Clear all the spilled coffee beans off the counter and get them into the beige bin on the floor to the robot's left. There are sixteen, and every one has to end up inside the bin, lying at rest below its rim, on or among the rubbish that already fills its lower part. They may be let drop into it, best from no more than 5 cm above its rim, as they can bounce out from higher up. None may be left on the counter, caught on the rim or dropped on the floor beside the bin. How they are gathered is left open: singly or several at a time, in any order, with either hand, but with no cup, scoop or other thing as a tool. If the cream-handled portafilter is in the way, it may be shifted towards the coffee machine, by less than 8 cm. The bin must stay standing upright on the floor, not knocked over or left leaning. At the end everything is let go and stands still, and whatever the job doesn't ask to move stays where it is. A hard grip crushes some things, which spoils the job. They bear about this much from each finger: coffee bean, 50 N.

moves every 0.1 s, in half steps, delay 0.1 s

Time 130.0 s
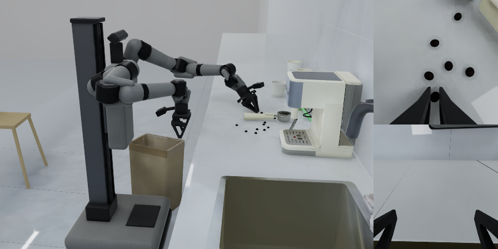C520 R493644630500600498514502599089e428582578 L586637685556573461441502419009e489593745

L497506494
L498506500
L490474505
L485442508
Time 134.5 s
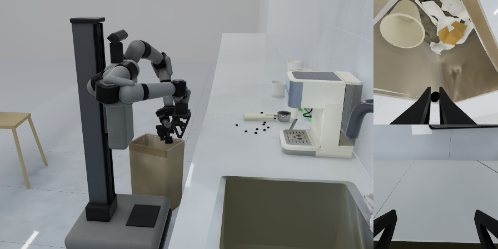C520 R493644630500600498514502599089e428582578 L461713779475587542407490464009e462591775

L506502499
L506502497
L504502498
hold
hold
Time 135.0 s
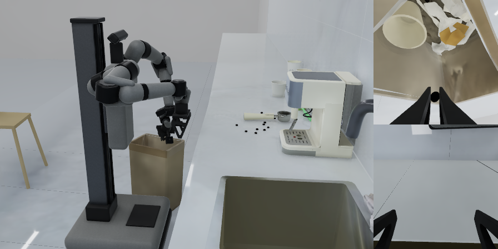C520 R493644630500600498514502599089e428582578 L462713779475588541407491464009e462591775

hold
L502460500498500500515
L502420500498500500515
L520408464491500495512
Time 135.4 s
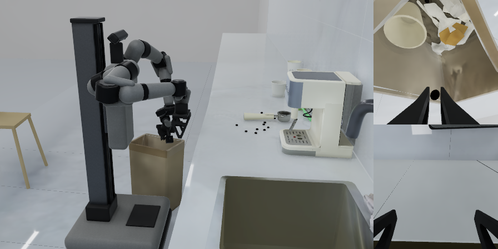C520 R493644630500600498514502599089e428582578 L462709778475588540407490464017e461588776

L537420432485500492500
L540430405477502492500
L540430405477502492500
L543430409479500490500
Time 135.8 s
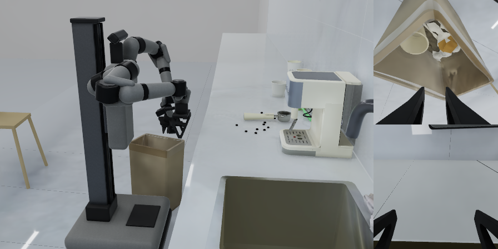C520 R493644630500600498514502599089e428582578 L468694764480594529406491466023e457575777

L542430405479500490500
L539432407479502492500
L537432408479502492500
L537432408479502492500
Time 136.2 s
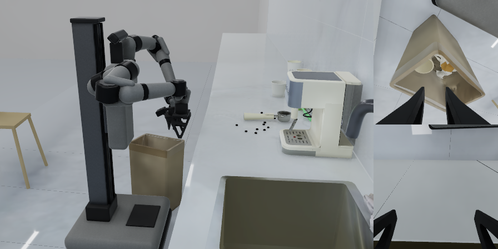C520 R493644630500600498514502599089e428582578 L478681745488598514406493468023e455567776

L537432408479502492500
L535432408477502494500
L534432404477502494500
L536434402477504492500
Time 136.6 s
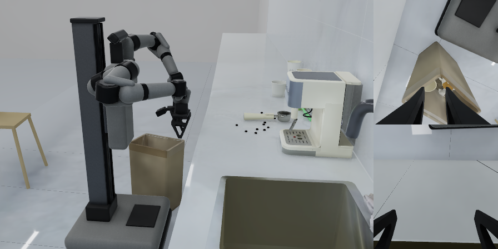C520 R493644630500600498514502599089e428582578 L487668726494600499405494469023e455563775

L534434400477504492500
L536434402479504490500
L538434402479504490500
L536436402477506490500
